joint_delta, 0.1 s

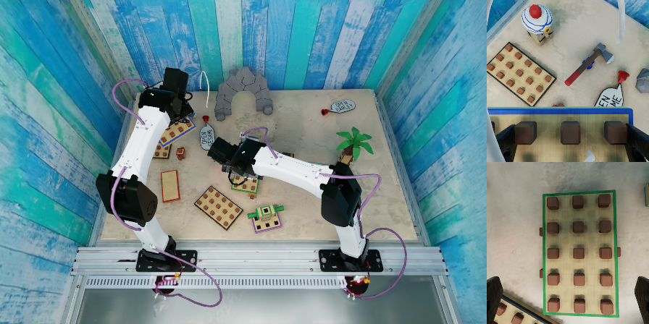R joints 60 116 103 -62 27 69, 291 41 139, 50 -3 -87, -20 -98 -8, 90. L joints -12 99 104 -66 -24 -43, 419 284 255, 52 30 -80, 59 -81 8, 77. Camera -152 25 943, 49 2 -87, 0 -100 -2

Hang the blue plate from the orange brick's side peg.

R514522488486517513501 L500500500500500500459
